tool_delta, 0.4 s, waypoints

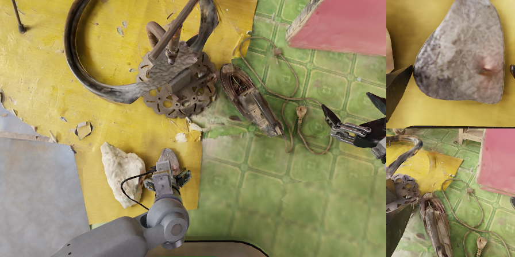R 339 534 118, -21 60 77, 97 0 26, 101. L -56 896 -52, -7 94 33, 98 0 21, 101. Camera 909, 3 99 10, 100 -3 0

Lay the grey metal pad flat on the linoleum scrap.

L501499500501500500459
